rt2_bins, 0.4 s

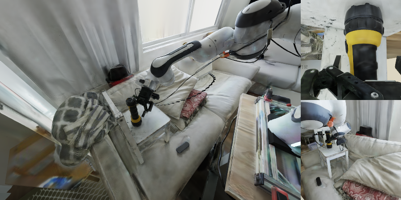R 623 282 382, -12 85 -52, -99 -12 3, 88. Camera 320 486 827, 48 -54 -69, -78 -62 -6

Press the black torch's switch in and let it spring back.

0 128 128 125 130 125 156 0
